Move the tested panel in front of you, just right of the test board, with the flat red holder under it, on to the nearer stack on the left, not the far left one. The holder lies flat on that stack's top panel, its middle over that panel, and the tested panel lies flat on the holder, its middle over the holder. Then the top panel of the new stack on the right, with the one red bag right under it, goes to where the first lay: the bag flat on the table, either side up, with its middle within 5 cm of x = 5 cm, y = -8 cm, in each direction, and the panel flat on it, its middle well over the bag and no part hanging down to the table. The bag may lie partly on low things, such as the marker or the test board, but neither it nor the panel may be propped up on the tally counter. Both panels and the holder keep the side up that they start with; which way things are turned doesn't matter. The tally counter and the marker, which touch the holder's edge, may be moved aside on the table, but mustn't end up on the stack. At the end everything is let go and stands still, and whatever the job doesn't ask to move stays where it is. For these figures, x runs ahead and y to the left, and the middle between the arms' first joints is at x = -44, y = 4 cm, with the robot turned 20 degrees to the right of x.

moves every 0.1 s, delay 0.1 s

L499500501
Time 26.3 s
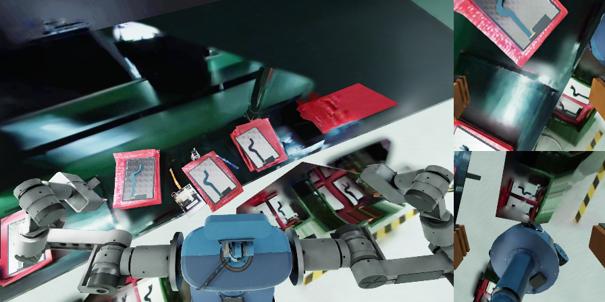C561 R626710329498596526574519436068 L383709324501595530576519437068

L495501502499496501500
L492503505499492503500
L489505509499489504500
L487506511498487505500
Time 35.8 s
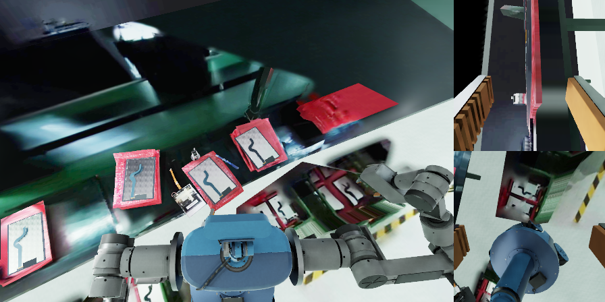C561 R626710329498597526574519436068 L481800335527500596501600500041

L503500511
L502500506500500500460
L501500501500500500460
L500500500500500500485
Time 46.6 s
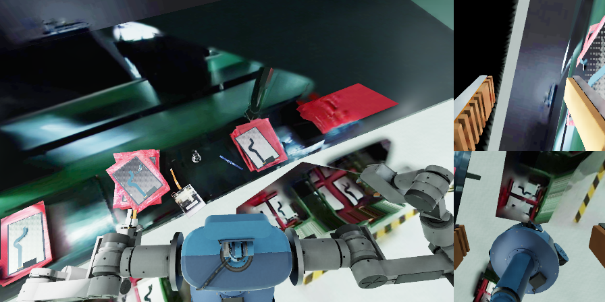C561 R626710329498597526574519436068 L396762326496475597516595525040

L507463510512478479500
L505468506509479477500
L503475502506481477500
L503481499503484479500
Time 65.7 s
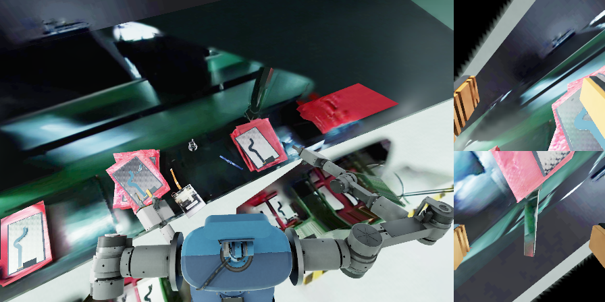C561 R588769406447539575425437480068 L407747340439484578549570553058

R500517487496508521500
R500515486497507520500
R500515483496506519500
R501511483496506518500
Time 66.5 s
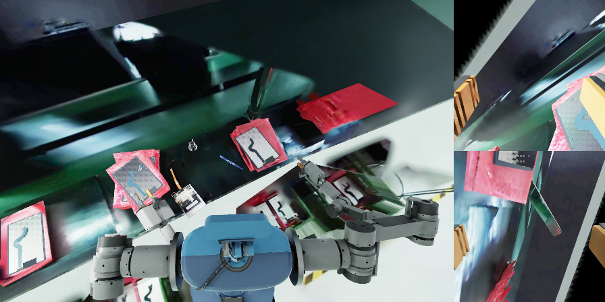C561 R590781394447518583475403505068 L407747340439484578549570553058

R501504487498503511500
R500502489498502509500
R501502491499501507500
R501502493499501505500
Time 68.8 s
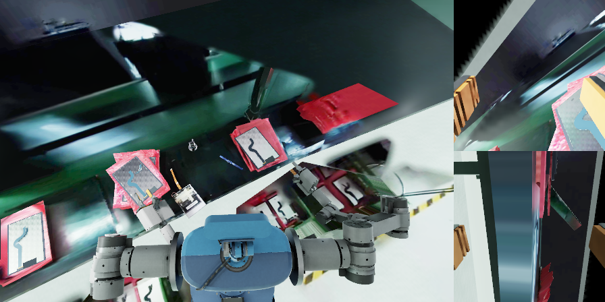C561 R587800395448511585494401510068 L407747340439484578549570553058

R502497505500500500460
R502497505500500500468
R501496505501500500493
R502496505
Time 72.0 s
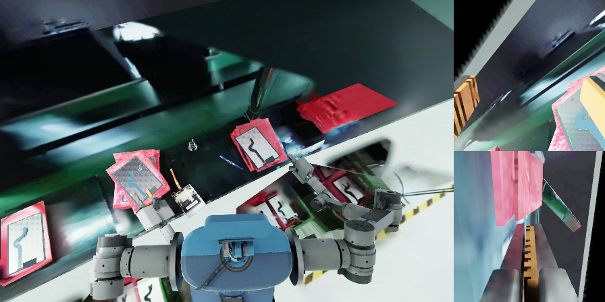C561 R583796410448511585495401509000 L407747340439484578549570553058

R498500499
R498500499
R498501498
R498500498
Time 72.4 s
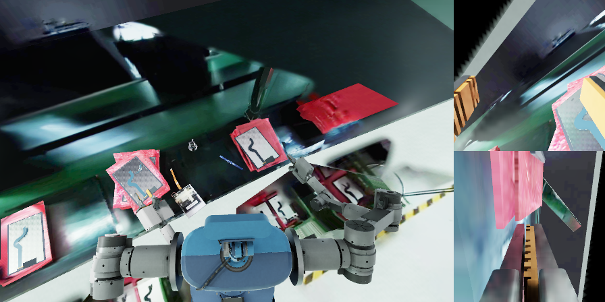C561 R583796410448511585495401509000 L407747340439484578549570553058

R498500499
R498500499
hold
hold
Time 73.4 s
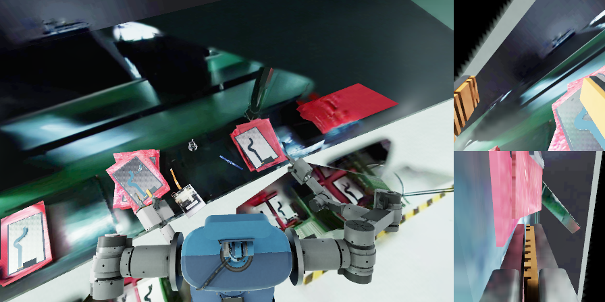C561 R581796409448510585495401509000 L407747340439484578549570553058

R492500493
R493501493
R493501492
R492500492
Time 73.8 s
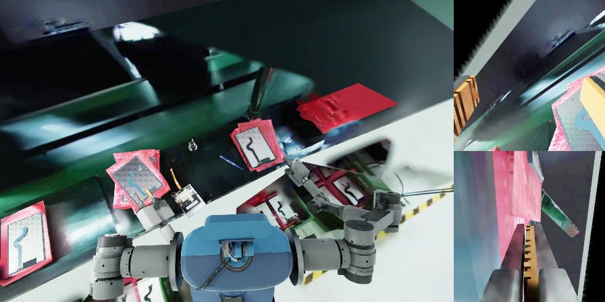C561 R577796406448510585495401509000 L407747340439484578549570553058

R492500492
R492500493
R492500493
R492500493
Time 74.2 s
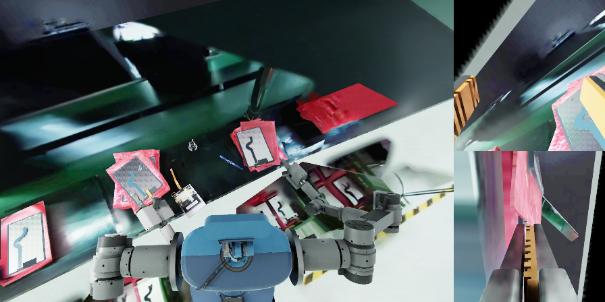C561 R573796402448510585495401509000 L407747340439484578549570553058

R492500493
R491500493
R491500494
R491500494
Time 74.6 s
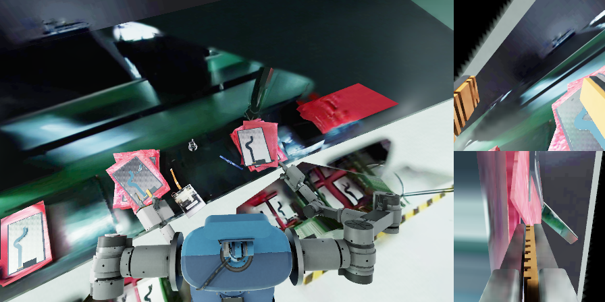C561 R570796399448511585494401509000 L407747340439484578549570553058

R491500494
R490500494
R490500494
R490500495
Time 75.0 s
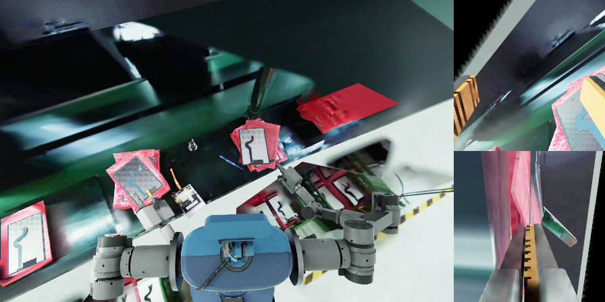C561 R566796396448511585494401509000 L407747340439484578549570553058

R491500495
R495500497
R501500497
R505499496
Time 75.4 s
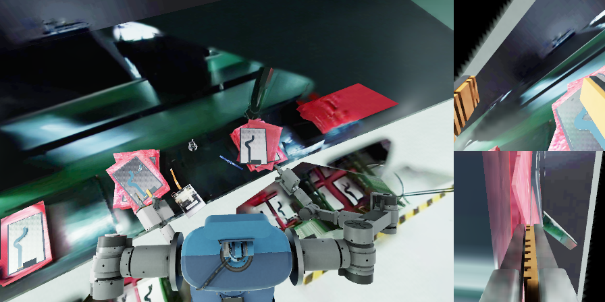C561 R563796394448511585495401509000 L407747340439484578549570552058

R506499495
R506499496
R505499497500500500514
R504499497500500500514
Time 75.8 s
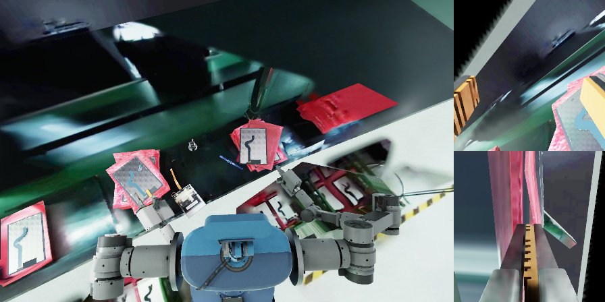C561 R565796393448511585495401509005 L407747340439484578549570552058

R504499497500500500505
R504499497
R503499497
R503499497
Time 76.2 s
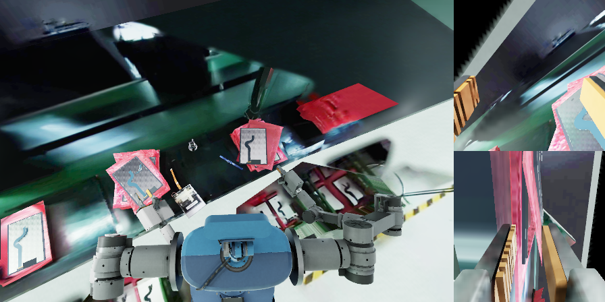C561 R567796391448511585495401509014 L407747340439484578549570552058

R502499498
R503495496
R504491493
R504494496
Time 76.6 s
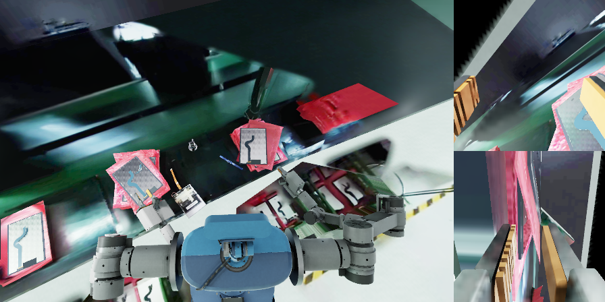C561 R568794390448510584495401509014 L407747340439484578549570552058

R502499499
hold
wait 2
R496500500501502501500
R488503498505506503500
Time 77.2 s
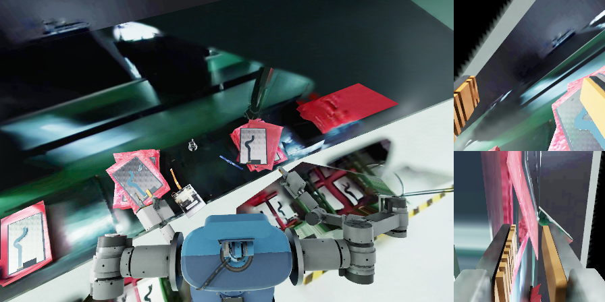C561 R569793389448510585495401509014 L407747340439484578549570552058

R480506495508510504500
R478509490507514504500
R480509487505514504500
R488507489502510502500
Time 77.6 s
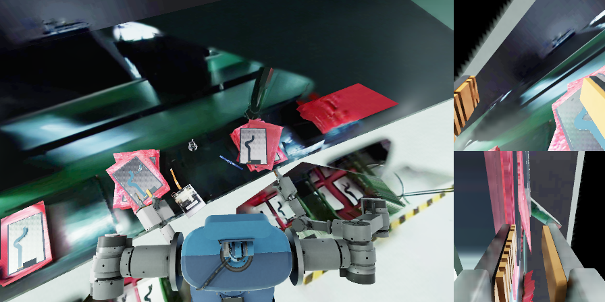C561 R562795386463499593500400499014 L407747340439484578549570552058

R495503495501504501500
R498501498
hold
hold
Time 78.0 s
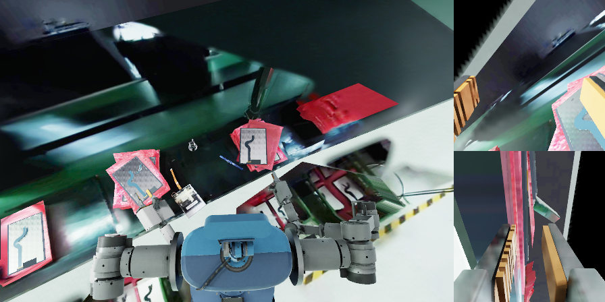C561 R560797384469497595501400497014 L407747340439484578549570552058

hold
R499498504
R498496507
R498496508
R498496508
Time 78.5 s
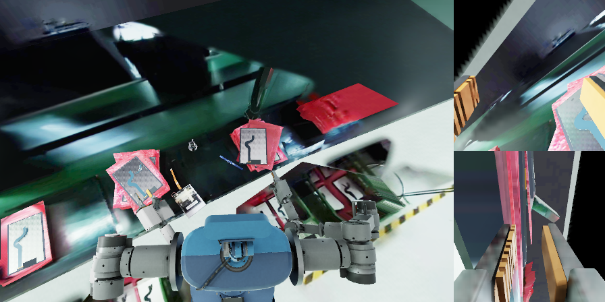C561 R560796385469497595501400497014 L407747340439484578549570552058

R498498507
R498499506
R498500505
R498500505
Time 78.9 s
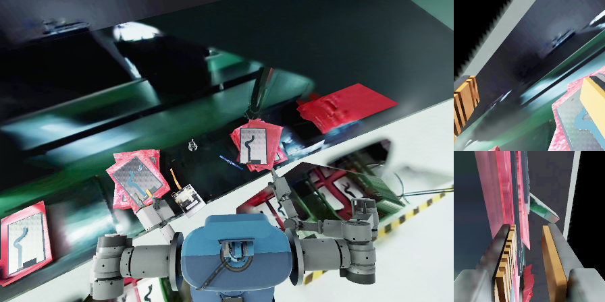C561 R558795388469497595501400497014 L407747340439484578549570552058

R498499506
R499499506499500500500
R499498505498500500500
R499497505498500499500
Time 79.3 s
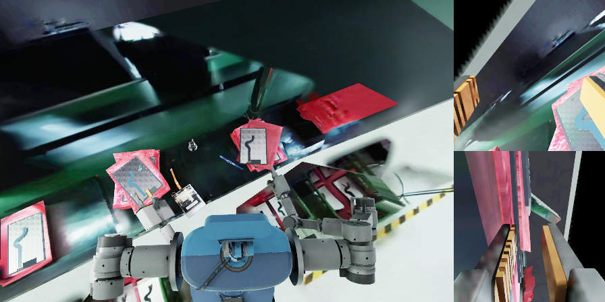C561 R558795390469498595501400498014 L407747340439484578549570552058

R498498506
R498499506499500500500
R498499507
R498499508
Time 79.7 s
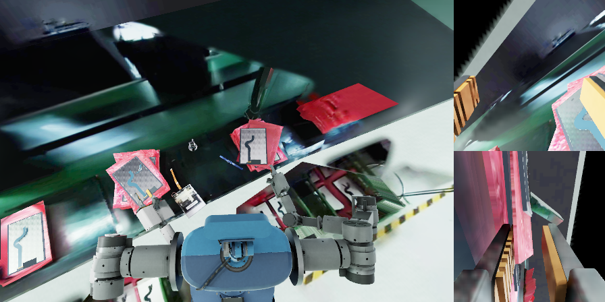C561 R557794393469500595500400500014 L407747340439484578549570552058

R499502504500500500486
R499504501500500500486
R500502500
hold
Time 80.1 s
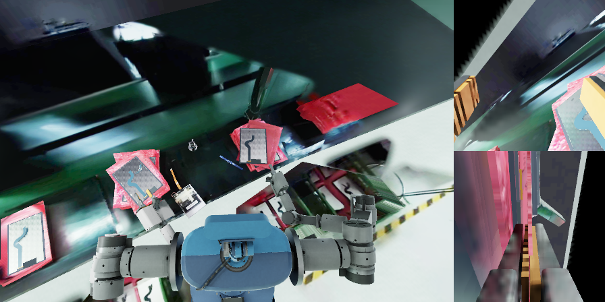C561 R556796395469501595500400501000 L407747340439484578549570552058

R501494499
R501489498
R501488499
R501487499
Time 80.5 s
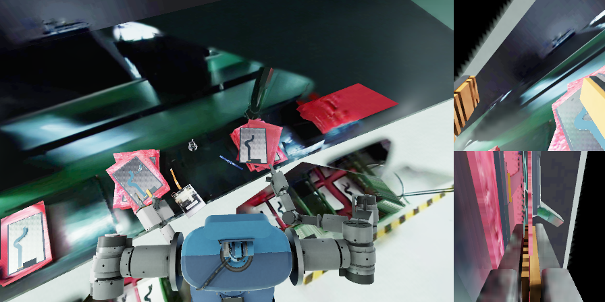C561 R556793394469501595500400501000 L407747340439484578549570552058

R501487498
R501488498
R501493499
R501498500
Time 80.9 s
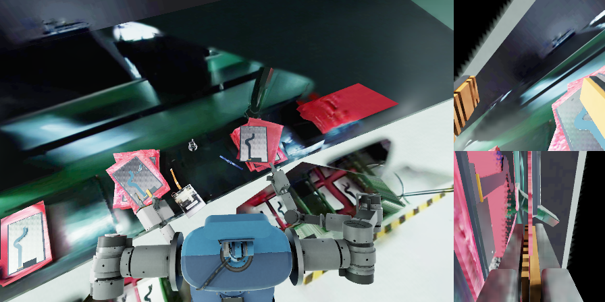C561 R556788393469501595500400501000 L407747340439484578549570552058

hold
hold
R495498499500497500500
R481493493502491501500
R466490485504484502500
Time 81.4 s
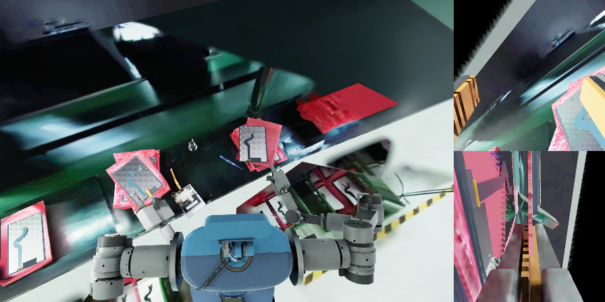C561 R554787392465500594500400500000 L407747340439484578549570552058

R458493477503479501500
R460498473502478499500
R468501474501482497500
R481503482500489497500
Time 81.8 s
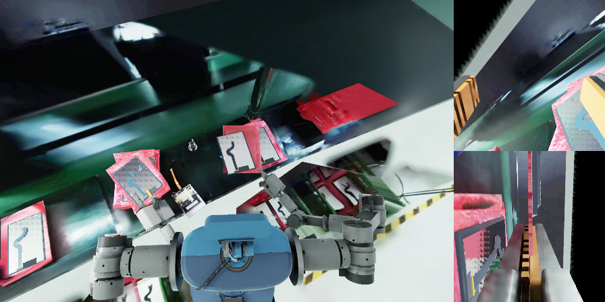C561 R539784384441496581503400497000 L407747340439484578549570552058

R494502493500496499500
hold
hold
hold
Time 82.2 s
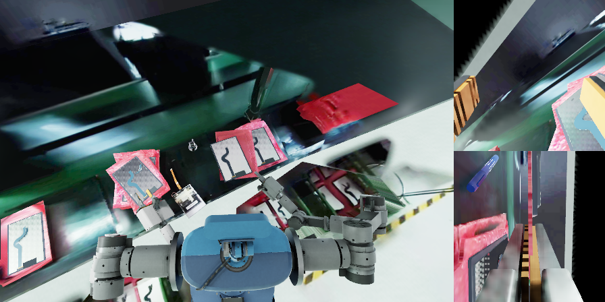C561 R535785379434497575500400497000 L407747340439484578549570552058

hold
R498499500500499501500
R491497498500496502500
R483496496501492503500
R476496493502489503500
R472498490502487502500
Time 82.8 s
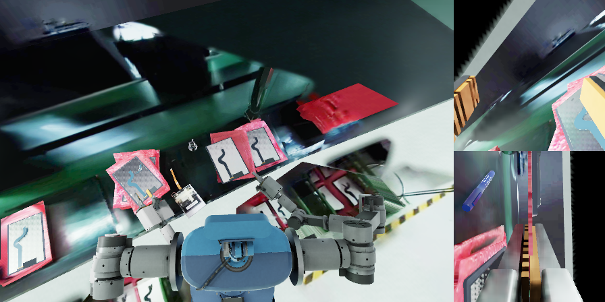C561 R531784378429495571504400497000 L407747340439484578549570552058

R470501487500485502500
R469505485499485500500
R471509484500486498500
R475512485499487498500
